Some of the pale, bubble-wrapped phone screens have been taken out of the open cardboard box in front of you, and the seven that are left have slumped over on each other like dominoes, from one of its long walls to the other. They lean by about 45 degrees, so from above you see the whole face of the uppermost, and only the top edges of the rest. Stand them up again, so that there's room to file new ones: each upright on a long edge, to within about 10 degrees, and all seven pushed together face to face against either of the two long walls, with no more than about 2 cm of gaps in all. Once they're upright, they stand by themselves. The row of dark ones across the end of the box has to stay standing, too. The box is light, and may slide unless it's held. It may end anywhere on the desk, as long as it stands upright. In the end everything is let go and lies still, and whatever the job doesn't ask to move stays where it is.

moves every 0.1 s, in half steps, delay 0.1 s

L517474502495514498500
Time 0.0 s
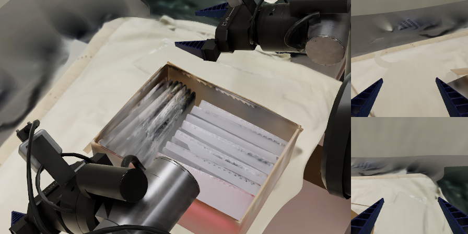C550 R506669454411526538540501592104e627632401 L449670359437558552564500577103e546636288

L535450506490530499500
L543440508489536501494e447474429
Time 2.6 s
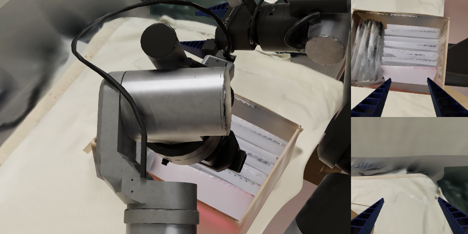C550 R506669454411526538540501592104e627632401 L513655367522586547590502456071e504618276

L514502501497510499500e475482505
L512502500496510500500
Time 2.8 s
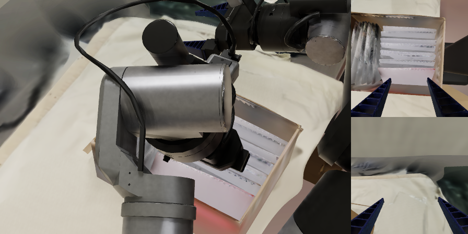C550 R506669454411526538540501592104e627632401 L515656367524586545588501452071e502617277

L510502501496508500500
L507500501
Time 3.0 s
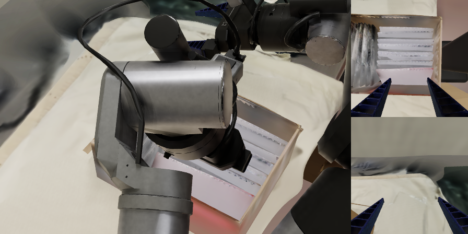C550 R506669454411526538540501592104e627632401 L516656367525587543586500450071e501616278

L503500501
hold
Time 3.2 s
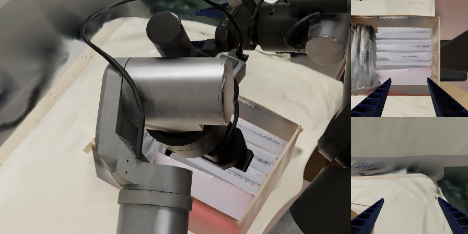C550 R506669454411526538540501592104e627632401 L517656367526587542586500449071e500616279

Le495494496
R525502484499498498500 L493518499490502508500
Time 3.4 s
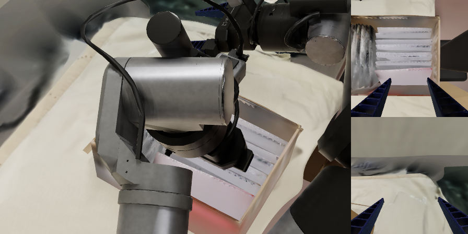C550 R506669454411526538540501592104e628632401 L517656367526587542586500448071e500615279

R552504469499496494500 L485534497481502515500
R547506469499498494500 L491530500483504511500
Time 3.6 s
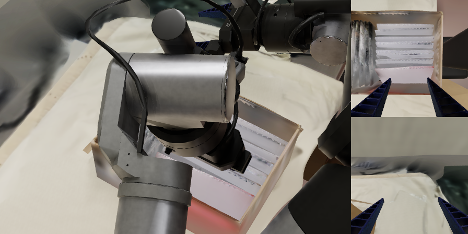C550 R509669452411527537539501592104e630631400 L515658366522590538586501448071e498615281

R546504468498498496500 L488530495481502511500
R554504461497496495500 L479536491474500515500e459472550
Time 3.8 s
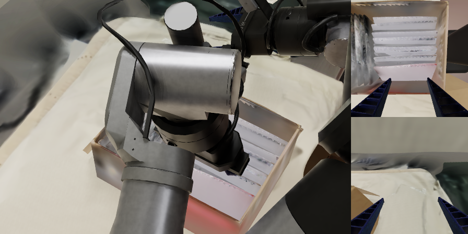C550 R514669449411528537538501592104e635628398 L514662366519593532585501447071e496615286

R540506473499496494500 L488524495481502511500e457464538
R535502472500496496500 L482530492480502513500
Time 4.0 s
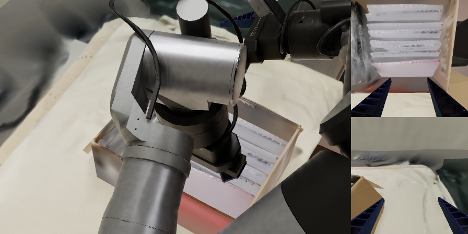C550 R519670446412531535537501593104e640625396 L513665365515596524585500447071e493613290

R546504463499496494500 L480544488473500517500
R552510458498496492500 L483552486469500519500e480486568
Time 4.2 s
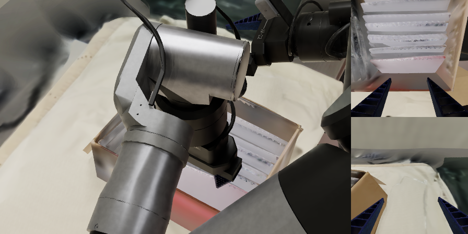C550 R523670443412532534536500593104e643623395 L510668364509598516585501447071e491611295

R547506458498496492500 L487554484469500519500e480480568
R541506459496494493500 L485554485471502518500
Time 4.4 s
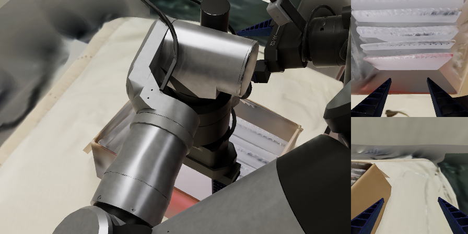C550 R528671439412535533535500594104e648620393 L509674363502600505585500448071e490610301

R535508460496494493500 L489554483473500517500
R529508461498496492500 L490548485483500511500
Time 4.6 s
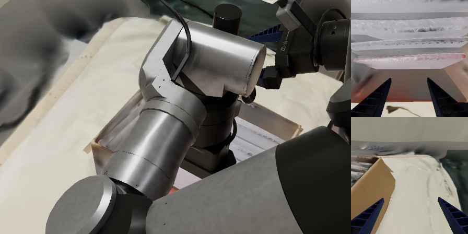C550 R532672435412538530533500594104e651616392 L508680361496600495585501447071e490610307

R524508464498496492500 L493542488493500504500e487482514
R516508466498496492500 L495534491e481472506
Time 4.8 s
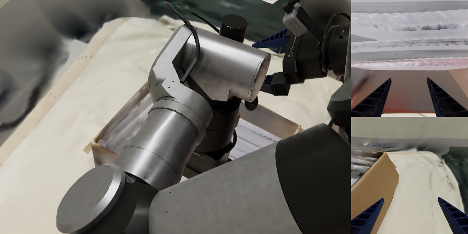C550 R535672431413540529532500595104e653614390 L507684360493599490585501447071e490611310

R512508468498494492500 L488524491
R505506472496496493500 L495514496
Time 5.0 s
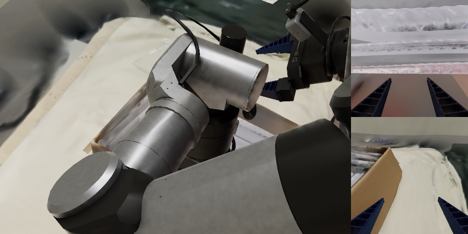C550 R537673428414543527530499595104e654613389 L507687360493599490585501447071e489609311

R502508474498496492500 L496508497
R496506480499496494500 L502504504e490482515
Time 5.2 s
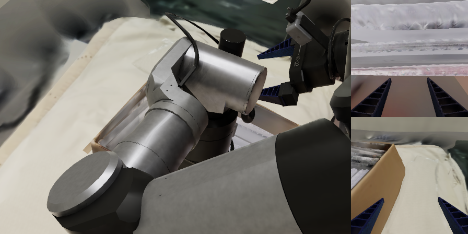C550 R537674425415546525528500596104e655612389 L506688359492599490585501447071e488608311

R496504484497494495500 L508502510e489478522
R494500489499494494500 L504496516503500501500
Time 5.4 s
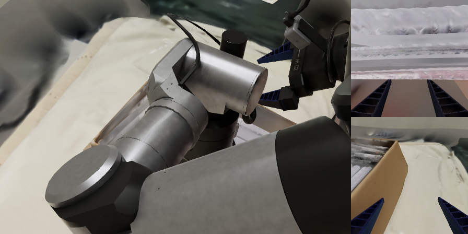C550 R537675424416548524527500596104e654612389 L507689360493599489585500447071e488607312

R494500494498496492500 L510496518
R495498496 L514496522505500497500
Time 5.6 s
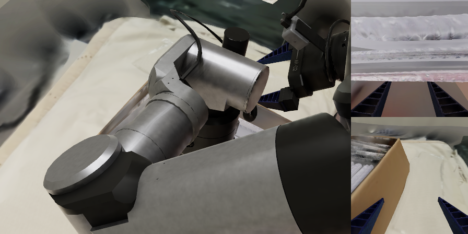C550 R537676423417551522525500597104e654613390 L508688361493599490585501447071e487606314

R497496499 L515498528507500496500
L518498533508500493500e495488516
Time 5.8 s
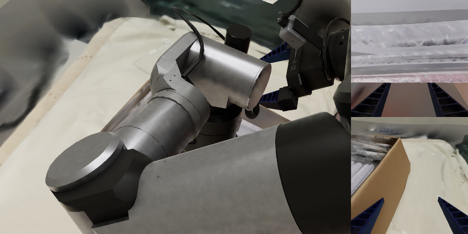C550 R537675422417552521525500597104e654613390 L508688363493599491585501447071e487606315

L523498538511500491500e495486516
L500500500500500500500
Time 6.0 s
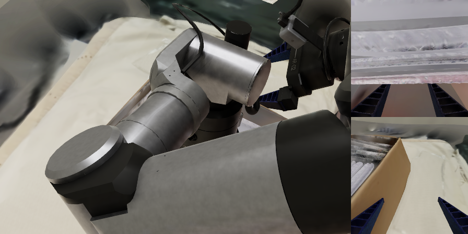C550 R537675422417552521525500597104e654613390 L509688364495600492585500448071e487605316

L500500500500500500500
L494500489
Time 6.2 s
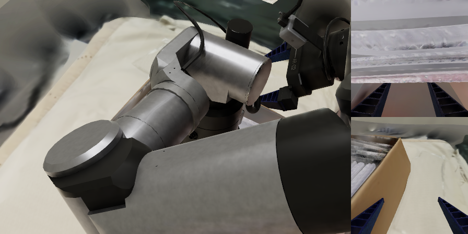C550 R537675422417552521525500597104e654613390 L510688365495600493585500447070e487604316

L493500495
L496500497e502506492
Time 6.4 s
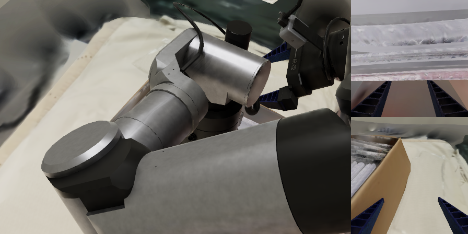C550 R537675422417552521525500597104e654613391 L509688364495600492585500448070e486604316

hold
hold
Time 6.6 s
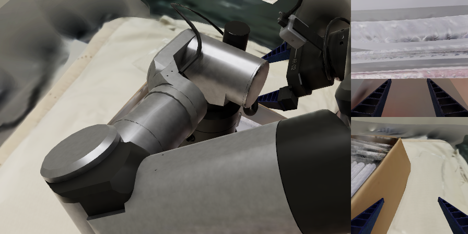C550 R537675422417552521525500597104e654613391 L509688364495600493585501448070e486604315

hold
hold
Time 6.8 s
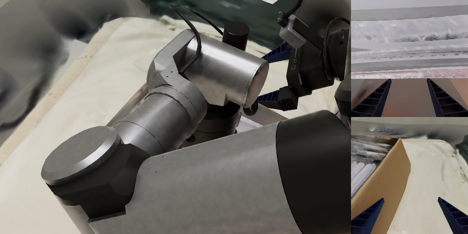C550 R537675422417552521525500597104e654613391 L509688364495600493585500448070e487605315

R499500498 L498502492
R497502495 L492504486
R496502493 L488512482
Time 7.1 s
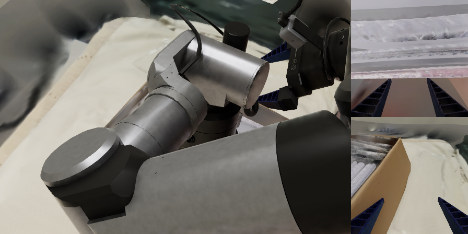C550 R537675422417552521525500597104e654613390 L509688363495600493585500447070e486605314

R496502493 L488516482
R496502493 L493514488
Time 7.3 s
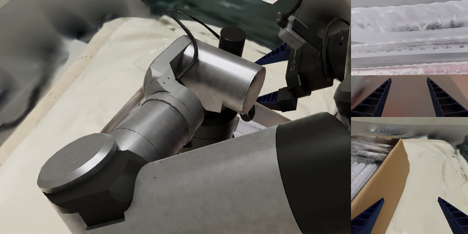C550 R536675422417552521525500597104e654613390 L508689362495600493585500447070e486605312

R495502491 L497510495e496492505
R496502493 L502506504e497492511
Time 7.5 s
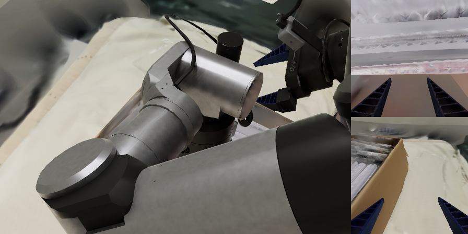C550 R536675421417552522525499597104e653614389 L507690361495600493585500447070e486604312

R499502494 L501500511
L508498518504500500500
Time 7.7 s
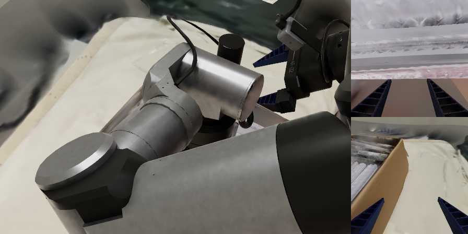C550 R536675421417552522525499597103e653614389 L508691361495600493585500447070e486604313

L509498520505500497500
L514496529509500495500
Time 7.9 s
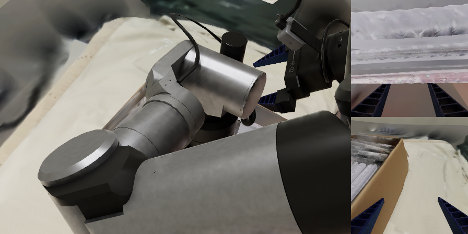C550 R536675421417552522525499597103e653614389 L509691362496600493585500447070e486604314

L520496537511500494500
L523496542512500493500
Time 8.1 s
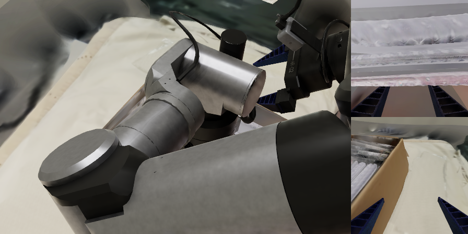C550 R535675421417552522525499597103e653614389 L509690364497600495585500447070e486604314

L526496543514500492500
L526496543512500493500
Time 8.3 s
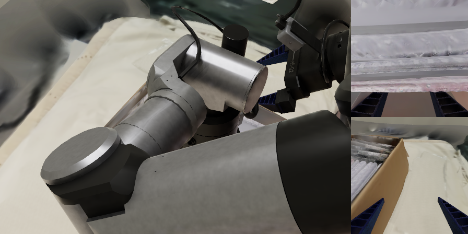C550 R535675421417552522525499597103e653614389 L511690368499600499585501447070e487605315

L528494542511500491500
L525494541511498491500
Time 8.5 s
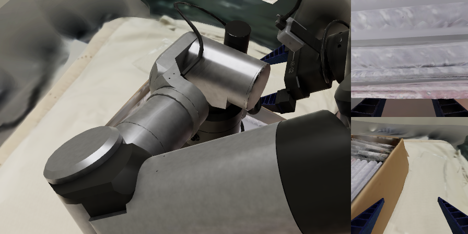C550 R535675421417552521525499597103e653614389 L514689372501600503585501447070e487605316

L518494533509498495500
L516496525507500496500
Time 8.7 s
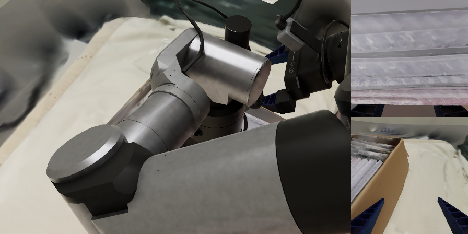C550 R535675421417552521525499597103e653614389 L516689375503600506585500447070e488606316

L513496523505500497500
L512496521
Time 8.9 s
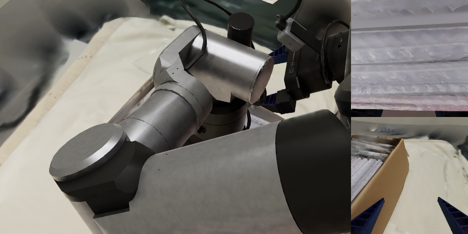C550 R535675421417552521525500597103e653614389 L518688377504600508585500447070e488606317

L511496519504500498500
L505494518
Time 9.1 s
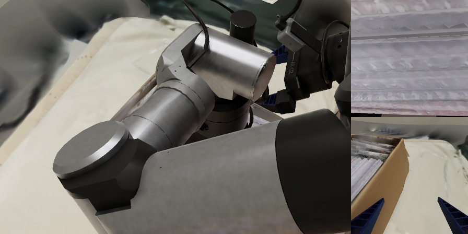C550 R535675421417552521525500597103e653614389 L519688379505600508585500447070e488606318

L505496518
L508496523e509508509
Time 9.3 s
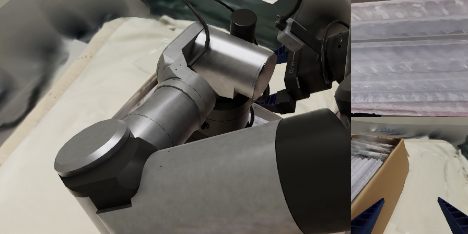C550 R535675421417552521525500597103e653614389 L519688379505600508585500447070e489607319

L509494525
L510494522507498496500
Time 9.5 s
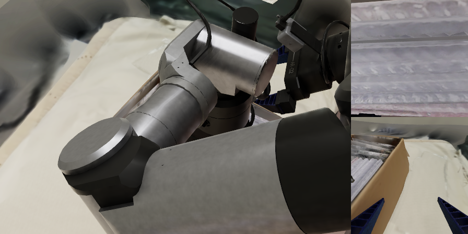C550 R535675421417552521525500597102e653614389 L519688379504600507584500446070e489607320

L510494522508498498500
L510494522508498498500
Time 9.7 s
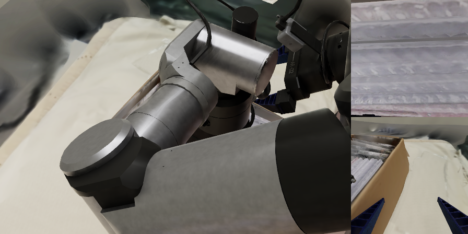C550 R535675421417552521525500597102e653614389 L519688380504600507585500447070e490608320

L509494520507500496500
L509494520505500497500
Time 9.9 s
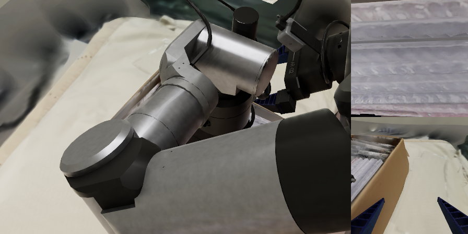C550 R535675421417552521525500597102e653614389 L519688380504600507585500447070e490608320

L509494520505500497500
L509494520506500499500
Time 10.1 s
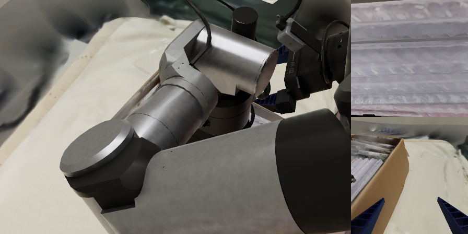C550 R535675421417552521525500597102e653614389 L519688380505600507585500447070e490608320

L509492520508500498500
L509492520507500496500
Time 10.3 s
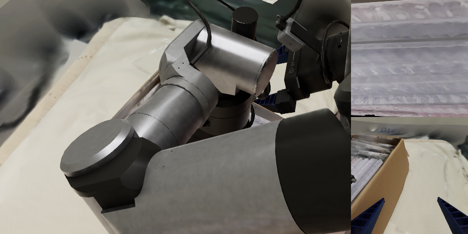C550 R535675421417552521525500597102e653614389 L519689380504600507585500447070e490608320

L511492519505498497500
L511494519505498497500
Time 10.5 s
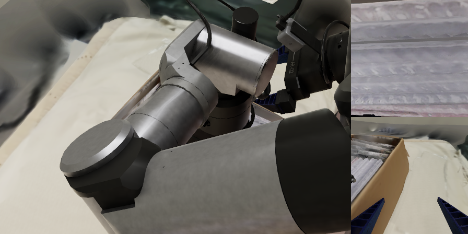C550 R535675421417552521525500597102e653614389 L519688380504600507585500447070e490608320

L511494519505500497500
L511492519507500496500
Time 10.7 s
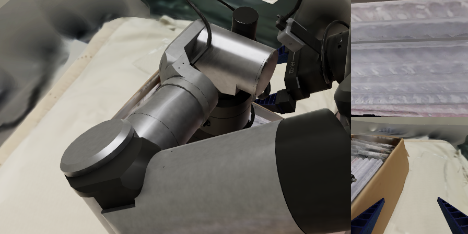C550 R535675421417552521525500597102e653614389 L519689380504600507585500447070e490608320

L509492520507500496500
L504494511505500497500
L499496503506500499500
L496498497506500499500
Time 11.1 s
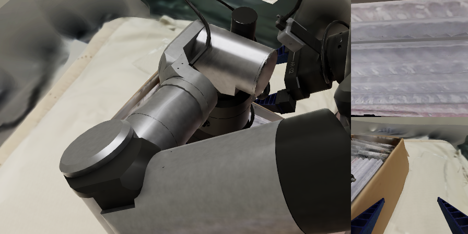C550 R535675421417552521525500597102e653614389 L519688380505600508585500447070e490608319

L494500494
R503500505 L491498489
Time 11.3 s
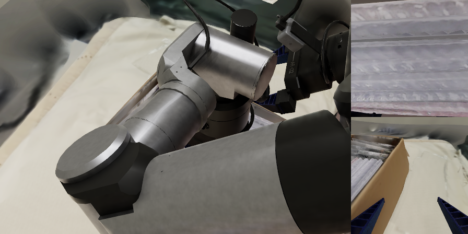C550 R535675421417552521525500597102e653614389 L519688380505599510585501447070e489607318

R506498511 L491496487
R509494525 L488482482500498500505
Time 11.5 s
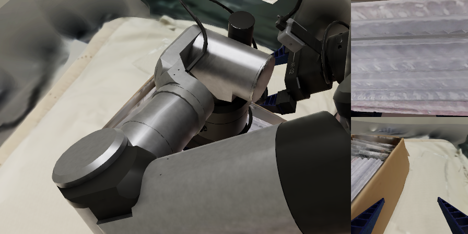C550 R536676420417552521525501597102e653614389 L518688378505599510585501447070e488607316

R510488535 L485468476500498500505
R507480542 L483448477504500498518
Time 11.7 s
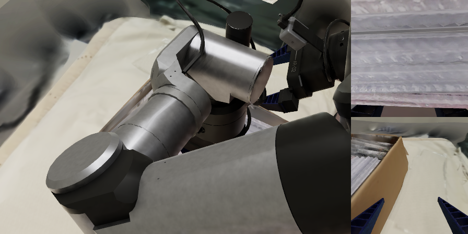C550 R537676422417553520525501597103e654613391 L517686376506599510585501447073e487606314

R505474543 L482434480505500497515
R503474539 L482438485506500499508
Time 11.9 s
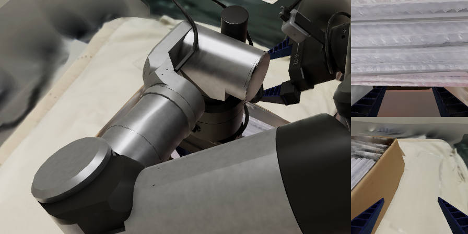C550 R538674425417553520525501597103e655612395 L516680374507599511585500447085e485603311

R497470536 L485438485508500498515
R493466536 L486434483511500494514
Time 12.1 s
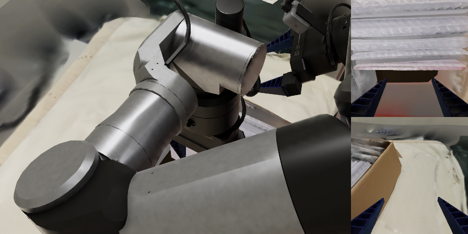C550 R538672428417553520525501597103e656611398 L515674372508599513585500447092e483599307

R490464535 L482434485511500496508e488474449
R494474526 L488456491508500498500e495486466
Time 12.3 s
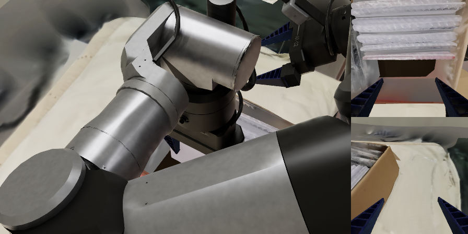C550 R538669431418553520525501597103e656611400 L513667370510598517585500447102e481596302

R491476521 L494466489507500496500
R490476519 L493466488508500493500
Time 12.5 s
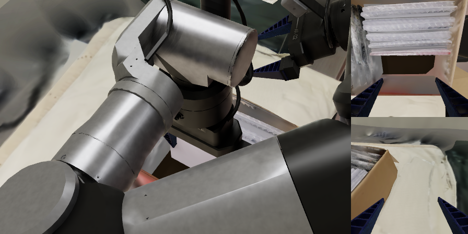C550 R537667433417553521525501597103e656610402 L513663369511597519585501447102e481595298

R489474517 L491466491507498496500
R493478516 L492474493505498497500
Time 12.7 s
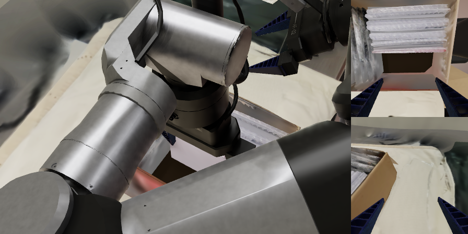C550 R537665434417553521525501597103e656611404 L512659368514597522585500447102e480592295

R493482516 L495478496505500497500
R493484513 L494484494
